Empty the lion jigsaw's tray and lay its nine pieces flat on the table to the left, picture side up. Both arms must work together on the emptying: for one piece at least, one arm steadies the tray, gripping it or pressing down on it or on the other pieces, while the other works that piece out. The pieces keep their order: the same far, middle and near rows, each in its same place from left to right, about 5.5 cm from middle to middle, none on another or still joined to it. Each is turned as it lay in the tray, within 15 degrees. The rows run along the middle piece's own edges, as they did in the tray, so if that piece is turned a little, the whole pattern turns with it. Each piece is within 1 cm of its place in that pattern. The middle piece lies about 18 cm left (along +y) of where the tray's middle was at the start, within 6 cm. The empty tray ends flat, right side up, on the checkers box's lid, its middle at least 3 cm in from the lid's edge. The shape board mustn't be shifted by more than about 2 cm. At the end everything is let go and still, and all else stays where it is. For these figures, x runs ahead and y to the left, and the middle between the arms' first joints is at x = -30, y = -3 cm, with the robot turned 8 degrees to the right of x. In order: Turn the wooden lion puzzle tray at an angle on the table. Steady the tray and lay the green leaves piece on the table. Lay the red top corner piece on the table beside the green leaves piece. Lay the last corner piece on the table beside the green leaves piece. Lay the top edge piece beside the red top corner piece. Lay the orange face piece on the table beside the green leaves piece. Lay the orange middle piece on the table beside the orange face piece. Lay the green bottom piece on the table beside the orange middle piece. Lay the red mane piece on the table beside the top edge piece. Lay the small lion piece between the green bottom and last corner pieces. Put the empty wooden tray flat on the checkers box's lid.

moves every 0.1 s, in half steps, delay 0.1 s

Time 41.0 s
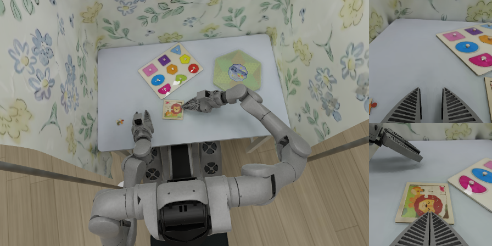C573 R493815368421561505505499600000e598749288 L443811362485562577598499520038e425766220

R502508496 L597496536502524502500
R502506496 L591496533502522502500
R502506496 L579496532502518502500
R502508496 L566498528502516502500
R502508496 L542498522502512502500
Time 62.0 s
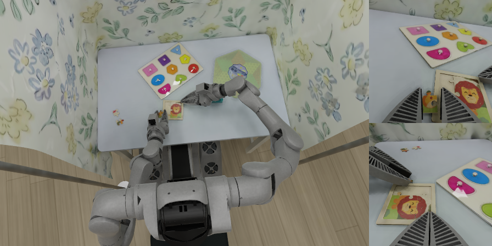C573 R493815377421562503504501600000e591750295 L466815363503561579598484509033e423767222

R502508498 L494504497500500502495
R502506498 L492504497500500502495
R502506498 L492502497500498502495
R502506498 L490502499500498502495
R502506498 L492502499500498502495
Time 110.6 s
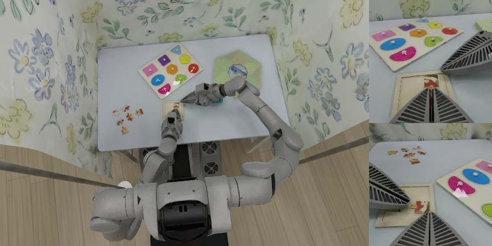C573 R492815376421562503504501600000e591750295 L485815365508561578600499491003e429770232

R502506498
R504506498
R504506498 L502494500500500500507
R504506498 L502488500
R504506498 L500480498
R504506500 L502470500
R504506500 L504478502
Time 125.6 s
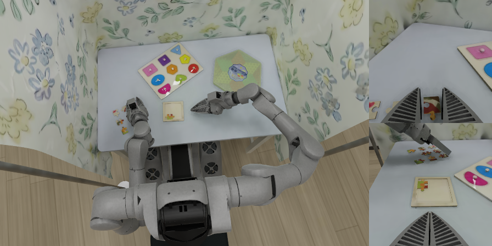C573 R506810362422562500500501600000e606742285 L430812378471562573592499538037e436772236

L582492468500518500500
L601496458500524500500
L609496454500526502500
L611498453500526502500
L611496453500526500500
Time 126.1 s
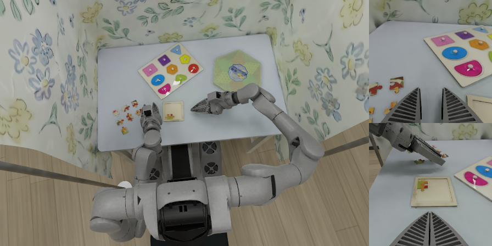C573 R506810362422562500500501600000e606742285 L456812369486562577598499518038e434770229

L599498457500524500500
L588498464500522502500e476496494
L563500476502516502500e478498500
L542500486502510500500
L521498494
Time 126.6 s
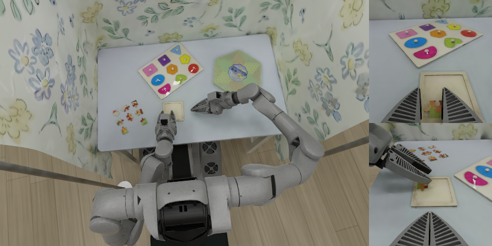C573 R506810362422562500500501600000e606742285 L476812361499562579600499502038e430769226

L508500497
hold
L504498500
L504498500
L504498500
hold
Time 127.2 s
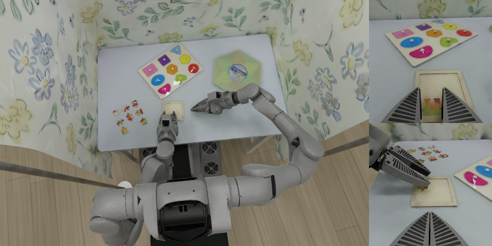C573 R506810362422562500500501600000e606742285 L477812360500562578600499501038e430769226

hold
L502502498502500500495
L504508498502500502495
L502514496
L500512498
L498510500
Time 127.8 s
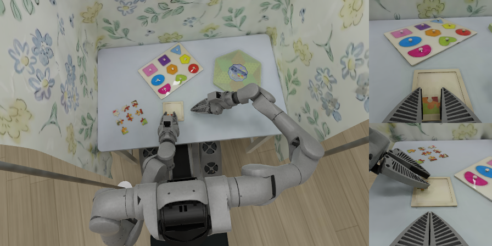C573 R506810362422562500500501600000e606742285 L477814360499561579600500501032e429769226

L498510498
L498510498
L498508498
L498506500500500500495
L498502500500500500495
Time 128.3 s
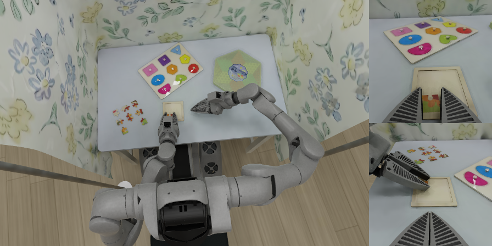C573 R506810362422562500500501600000e606742285 L478815360500561579600499501030e429769226

L498502500498500500495
L498502498498500500495
L498504498500500500495
L498502500500500500495
L498502500500500500495
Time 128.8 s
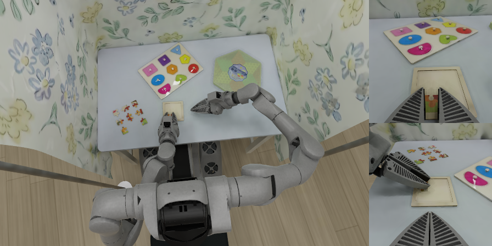C573 R506810362422562500500501600000e606742285 L477815360500561579600499501023e429769226

L498502498500500500495
L500502498500500500507
L500496500
L500490500
L500480500
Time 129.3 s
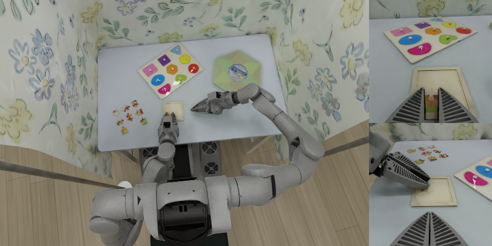C573 R506810362422562500500501600000e606742285 L477815360500561579600500501022e429769225

L500470502
L502478502
L502488504
L502494504
L502492504
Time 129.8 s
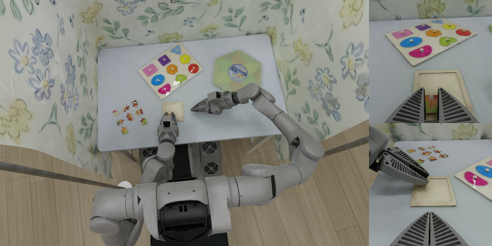C573 R506810362422562500500501600000e606742285 L477812359499562579600500501022e430769225

L502492504
L502494504
L502496502
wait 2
L486496497500496500500
L473494493500492500500
L441498484498486500500
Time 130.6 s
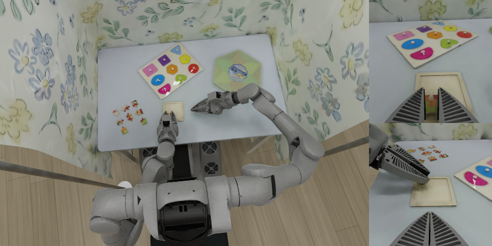C573 R506810362422562500500501600000e606742285 L475811360497561579600500504022e430768224

L420500476498480500500
L402502470498474500500
L393506465498470500500
R492500497500500500530 L389508465500470500500
R484500494500500500530 L391510465500470498500
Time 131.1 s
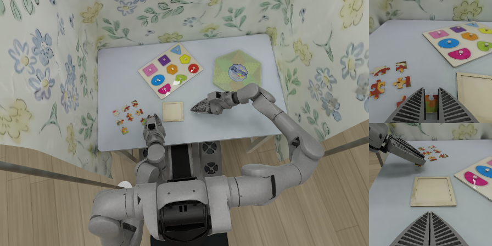C573 R505810362422562500500501600005e606742285 L452810355481561577597500524022e431766216

R469502487500500500521 L401512466498474498500
R458504480 L411514469498476500500
R449506471 L436514478498482500500e527490474
R443506470 L457518484498488500500e526492480
R439508468498498500500 L479520488
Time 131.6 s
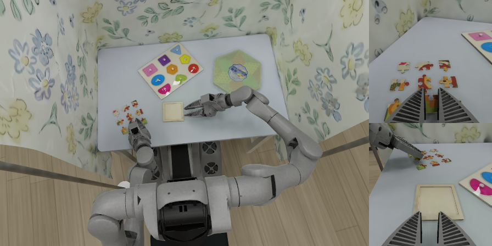C573 R495810358421562500501500600029e604744285 L429812349466562571590499543022e434763208

R437508470 L493520493
R442506474 L496514496
R448506477 L496510496
R464508482 L496508496
R475508490 L494506495
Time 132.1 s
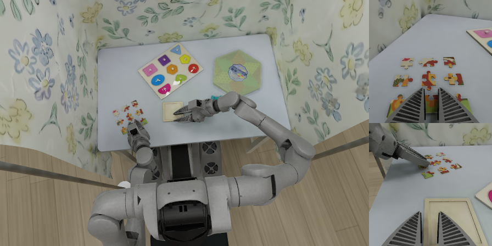C573 R482811352421562499500501600029e601748285 L429815348466562571590499544022e435762207

R488506495 L496504498
R496502498 L496504498
L496504498e507496493
L496502498e507496493
L498504496
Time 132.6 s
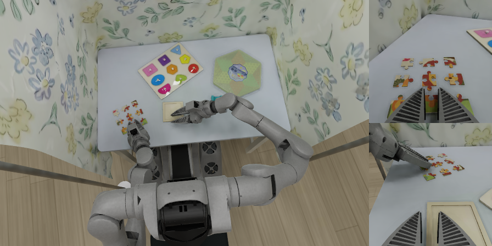C573 R480812352421562499500501600029e600749285 L429815348466562571590500544022e436762207

L498504496
L498502498
hold
hold
hold
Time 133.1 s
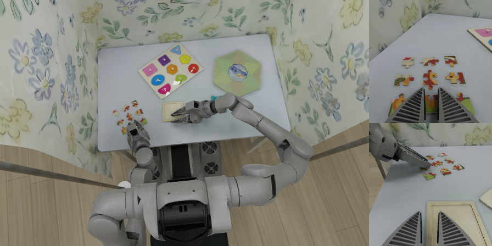C573 R480812352421562499500501600029e600749285 L428815348465562571590500544022e436762206

R500506496502498500487 L500500500500500500514
R503512494502496500487 L500500500500500500509
R501512494500498500494 L500496500
R500512496 L500490500
R500512498 L500482500502500498507
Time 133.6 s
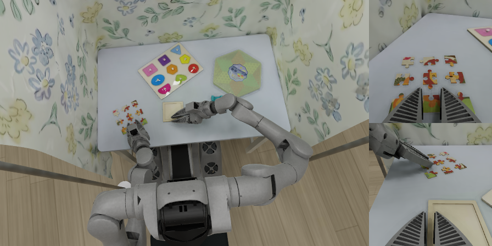C573 R480814351422562498498500600015e599749285 L429815348466562570590500544031e436762206

R502514500 L498480500502500500507
R500508500 L502478496500500500540
R500504498 L505472494500500500540
R500504498 L507468495500500498540
R502504498 L507472495500500498540e518500498
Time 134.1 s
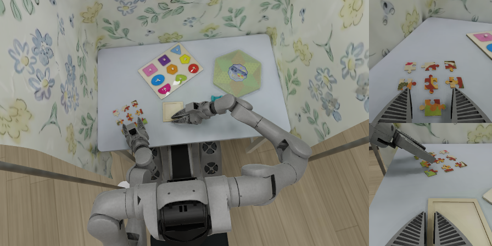C573 R480815351422562498498500600015e599749285 L428809347465562571590500544084e437762206

L508474497500500498536
L508476497500500498519
L504478496500500500506
L504480496
R502502500 L504480496
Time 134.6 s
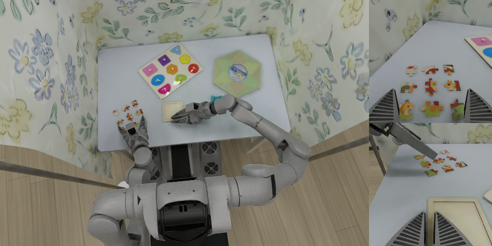C573 R480815351421562498498500600015e599750285 L429804346466562571590500544119e440762206

R502504500 L504482498
L502484498
L502488500e514498497
R500502500500500500485 L502492500e514498497
R500502500500500500485 L506498501
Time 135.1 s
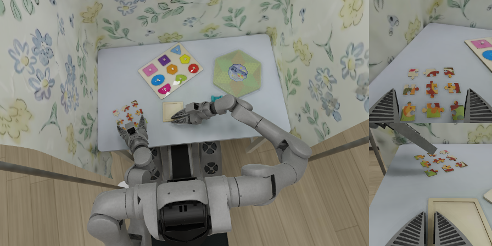C573 R480815351421562499498500600005e599750285 L429801345465562570590500544119e441762206

L506498501
L506498501
L504498500
R500498498
R500494498
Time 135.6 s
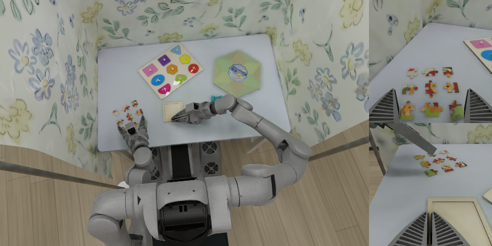C573 R480815351421562499498500600005e599749285 L429801345465562571590500544119e442762206

R500492500
R500490502
R500488502
R498484502
R498482502
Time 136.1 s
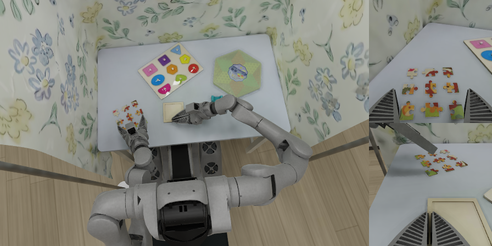C573 R481815350422562498498501600004e599749285 L429801345465562571590500544119e442762206

R498482504
R498482504
R498480504
R498480504
R498482504
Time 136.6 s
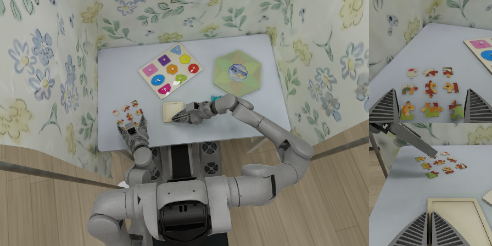C573 R481813350422562498498501600004e600748285 L429801345466562571590500544119e442762206

R496486504
R496490504
R496490504
R496490504
R496490504
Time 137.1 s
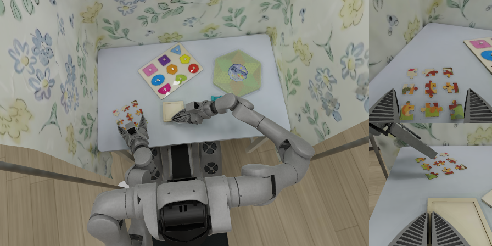C573 R481812351422562498498501600004e600748285 L429801345466562571590500544119e442762206

R498494502
R500496502
hold
hold
hold
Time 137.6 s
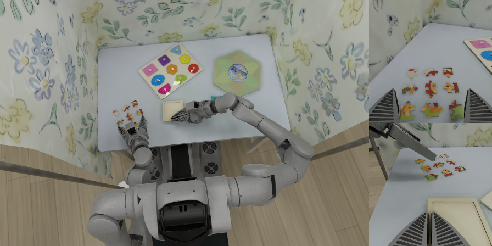C573 R481811351421562498498500600004e601747285 L429801345466562571590500544119e442762206

hold
R505488507500504500497
R513476511500508500497
R532478523500518500497
R545484531500526500497
R561492538498534498497
R570496543496538498497
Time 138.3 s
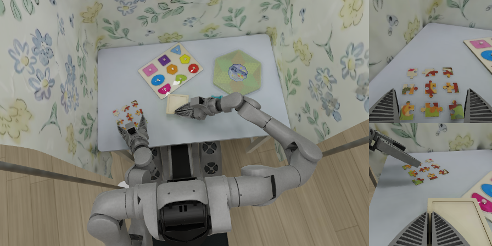C573 R488802360421560514517499599004e607742281 L429801345466562571590500544119e442762206

R584502550496544496497
R589504555496546496497
R597510558496548498497
R598512562496550498497e511500449
R600514564496550498497e497522451
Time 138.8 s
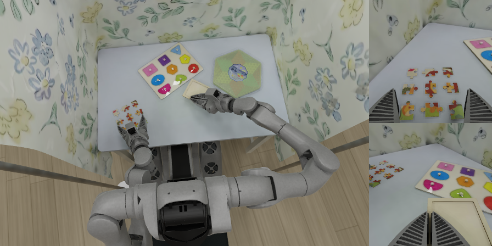C573 R511797381435560546557498582004e614736272 L429801345466562571590500544119e442762206

R597528554494550501497
R595524559496548500497
R598520566496546500497
R592516567498540500497
R590516569498536500497
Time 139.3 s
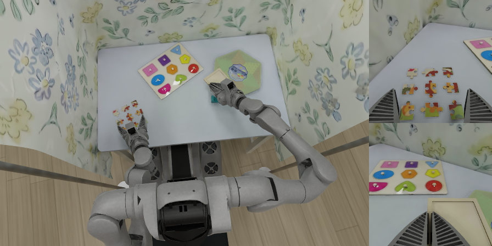C573 R533800396456561566583500555004e612741267 L429801345466562571590500544119e442762206

R580514566500528500497
R573514559500520500497
R560520548500510500497
R552520543
R537522532
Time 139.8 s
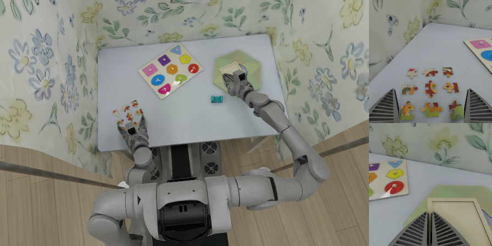C573 R551804410468561572592501540004e608745270 L429801345466562571590500544119e442762206

R526524523e487512509
R511524509
R502524500
R500520498
R502516500
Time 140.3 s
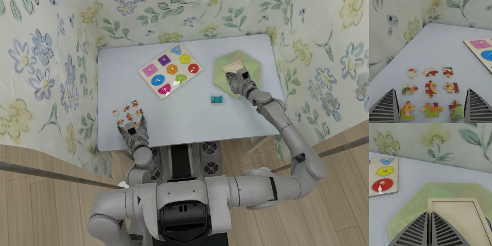C573 R556808414469561573592501539004e606747272 L429801345466562571590500544119e442762206

R502512500
R500510498
R500508498
R500508498
R500508498
R502506498
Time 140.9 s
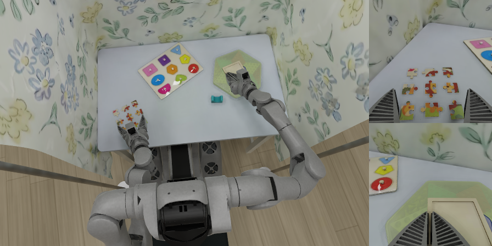C573 R556810414469561573592501539004e606748272 L429801345466562571590500544119e442762206

R502504498
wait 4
R500502498498502500514
R500500498498502500512
R496500500500500500510
hold
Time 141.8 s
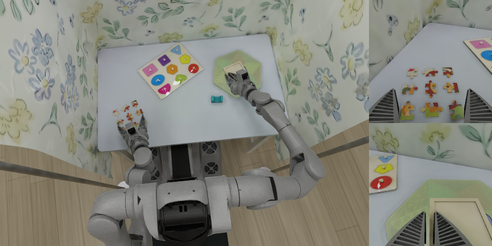C573 R556810414469561573592501539014e605748272 L429801345466562571590500544119e442762206

hold
hold
R500492500
R500484500
R503460492
R507442487
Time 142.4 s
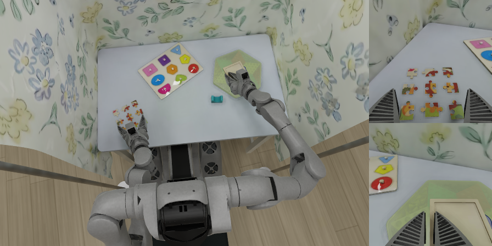C573 R556807414469561573592501538015e607746271 L429801345466562571590500544119e442762206

R510442477
R511446469
R506472476
R501498486
R498502496
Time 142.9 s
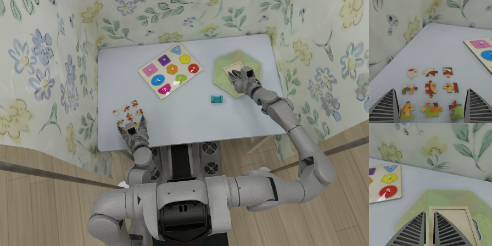C573 R558796410469561573592500539015e611741269 L429801345466562571590500544119e442762206

hold
R498496500
R498496500
hold
hold
hold
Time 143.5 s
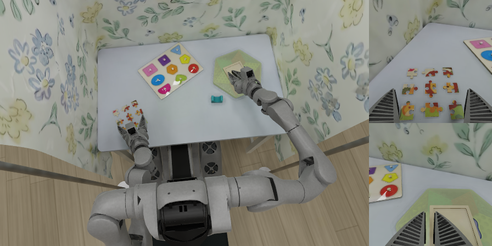C573 R558796409469561573592500539015e611741269 L429801345466562571590500544119e442762206

hold
hold
hold
hold
hold
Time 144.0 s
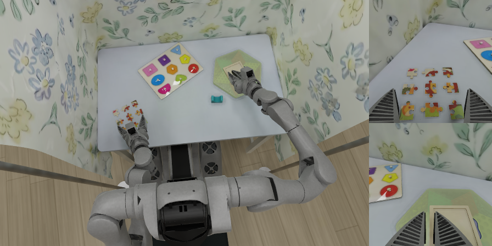C573 R558796409469561573592500539015e611741269 L429801345466562571590500544119e442762206

hold
hold
hold
hold
hold
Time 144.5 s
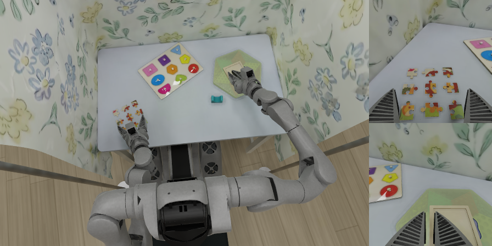C573 R558796409469561573592500539015e611741269 L429801345466562571590500544119e442762206

done
